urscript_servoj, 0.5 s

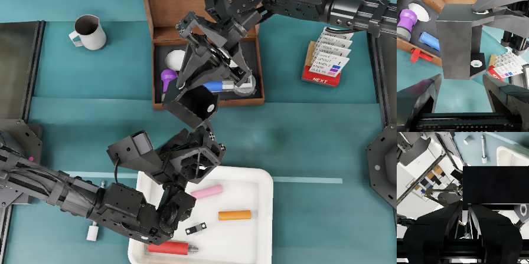R joints -32 16 6 69 62 29, 112 31 220, -53 70 -47, -30 -68 -67, 6. L joints -19 23 5 65 84 -165, 39 13 177, 88 -22 -42, 14 -73 67, 52. Camera -159 -11 792, 30 3 -95, 2 -100 -2
servoj([-0.5584, 0.2740, 0.0969, 1.2052, 1.0768, 0.5050]) # right
rq_move(233) # right
servoj([-0.3376, 0.3969, 0.0900, 1.1331, 1.4643, -2.8813]) # left
rq_move(64) # left

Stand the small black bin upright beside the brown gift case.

servoj([-0.5005, 0.3611, 0.0849, 0.9681, 1.1573, 0.6622]) # right
rq_move(255) # right
servoj([-0.5020, 0.1996, 0.2765, 0.8433, 1.4670, -2.6869]) # left
rq_move(65) # left
